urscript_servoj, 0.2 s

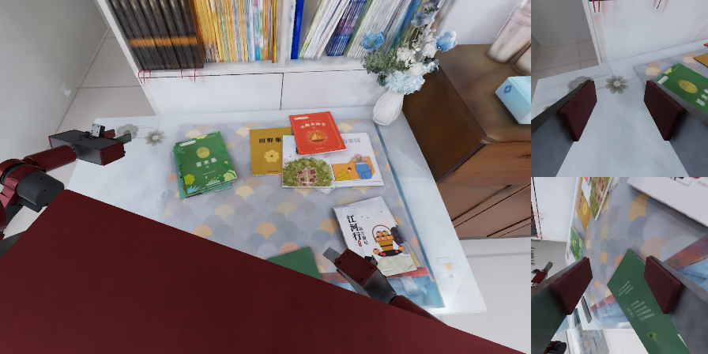R joints 75 -107 -89 -128 23 86 17, 288 -89 120, 47 57 -68, -18 -69 -70, 56. L joints -55 -64 74 -138 -18 47 -16, 433 610 142, 85 3 -52, 4 -100 0, 50. Torso joints 564. Base. Head 19 57. Camera 91 18 725, 51 18 -84, 33 -94 0
servoj([1.3053, -1.8668, -1.5611, -2.2401, 0.4063, 1.4953, 0.2944]) # right
rq_move(99) # right
servoj([-0.9575, -1.1197, 1.2905, -2.4144, -0.3083, 0.8249, -0.2738]) # left
rq_move(117) # left
set_torso([0.564])
set_base([0.000, 0.000, 0.0000])
set_head([0.3291, 1.0012])

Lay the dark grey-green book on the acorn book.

servoj([1.0972, -1.7130, -1.5050, -2.2407, 0.7245, 1.3171, 0.2306]) # right
rq_move(113) # right
rq_move(114) # left
set_base([0.000, 0.000, 0.0007])
set_head([0.3285, 0.9999])
